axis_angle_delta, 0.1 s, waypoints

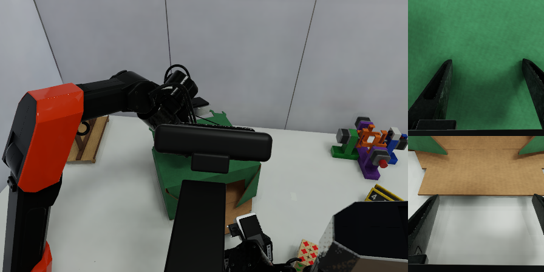R 178 -60 34, 81 41 -43, 44 -90 -1, 94. L 342 66 137, 36 -32 -87, -66 -75 0, 69. Camera -154 -37 593, 77 10 -63, 13 -99 0

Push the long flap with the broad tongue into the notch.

right position: -0.3 -0.1 -1.0; rotation: -0.49 0.84 -0.22 1.6; gripper: 9.4
left position: -0.5 0.6 -1.5; rotation: 0.70 0.71 0.00 3.7; gripper: 7.0
